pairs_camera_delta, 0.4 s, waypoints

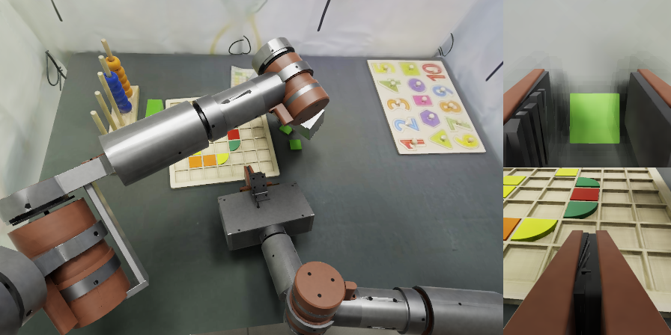R -5 14 598, -26 -64 72, 96 -18 19, 0. L 83 -104 671, 19 13 97, 77 59 -23, 31. Camera 564, 9 -46 -88

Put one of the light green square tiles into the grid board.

R: position x=+1 y=+1 z=+1 rotation rx=-1.3 ry=+0.1 rz=+0.6 | L: position x=+0 y=+2 z=+2 rotation rx=+0.0 ry=+0.0 rz=+0.1 grip=-1
